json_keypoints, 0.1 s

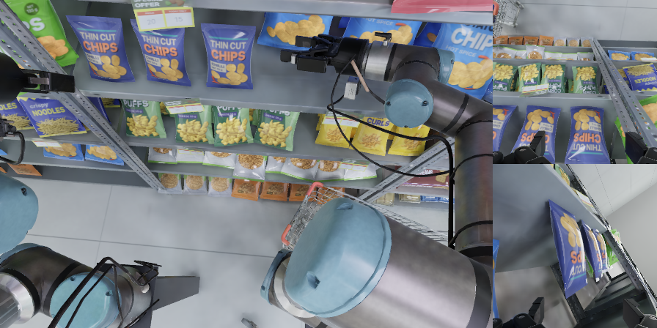R 559 -104 194, 30 92 -26, -78 39 48, 87. L 373 329 307, 45 -1 -89, 1 100 -1, 87. Camera 75 -41 840, 31 2 -95, 6 -100 0
{"right": {"points": [522.8, -213.7, 224.7, 601.4, -124.7, 168.3, 517.3, -82.4, 219.6]}, "left": {"points": [318.6, 330.5, 414.0, 373.0, 382.4, 306.2, 372.3, 275.3, 307.5]}}

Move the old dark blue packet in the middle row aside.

{"right": {"points": [579.2, -167.9, 216.1, 655.8, -68.8, 176.0, 557.0, -38.8, 205.2]}}
